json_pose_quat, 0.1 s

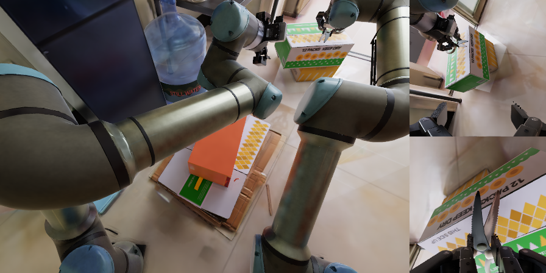R 926 -488 296, 42 -26 -87, 49 87 -2, 26. L 683 -175 386, 66 -50 -56, -65 -1 -76, 85. Camera 65 -7 761, 53 7 -85, 6 -100 -4
{"right": {"position": [0.926, -0.488, 0.296], "rotation": [0.242, 0.243, 0.937, -0.074], "gripper": 0.026}, "left": {"position": [0.683, -0.175, 0.386], "rotation": [0.115, -0.548, 0.693, -0.454], "gripper": 0.085}}

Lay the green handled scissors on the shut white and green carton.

{"right": {"position": [0.955, -0.485, 0.279], "rotation": [0.248, 0.198, 0.947, -0.051], "gripper": 0.000}, "left": {"rotation": [0.116, -0.548, 0.693, -0.454]}}
